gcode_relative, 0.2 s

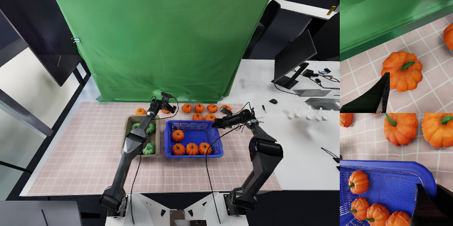R 427 -272 92, 25 51 -82, 1 -85 -53, 18. L 597 44 86, 56 -30 -77, -46 -89 1, 97. Camera -68 57 852, 62 -3 -78, -1 -100 3

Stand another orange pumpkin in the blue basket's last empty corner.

T1 G91 G1 X0.0 Y0.0 Z0.0 A0.0 B0.0 C0.0 S13.2
T2 G91 G1 X3.4 Y1.9 Z-3.8 A-0.3 B-0.4 C0.1 S98.1
